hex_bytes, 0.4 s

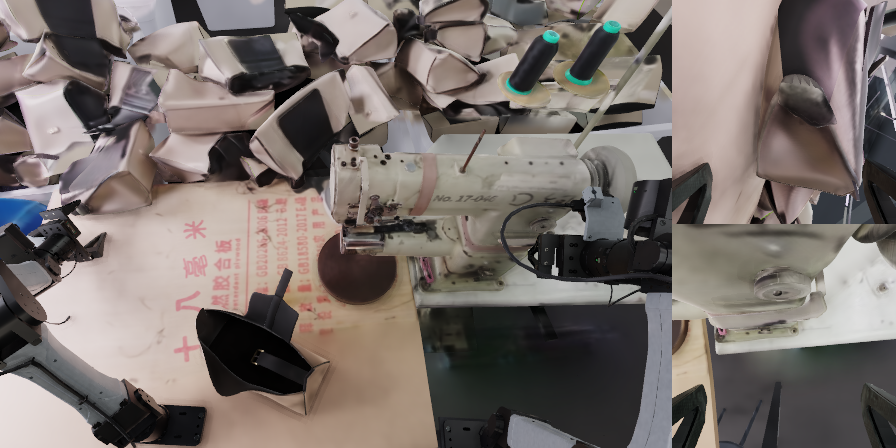R 394 570 259, 3 89 45, 100 0 -5, 98. L -582 815 452, 12 41 90, -29 -85 43, 97. Camera 867, 2 87 48, 100 -3 0

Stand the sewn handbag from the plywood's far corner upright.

8008008008008008000008017FA80381281C7F4001
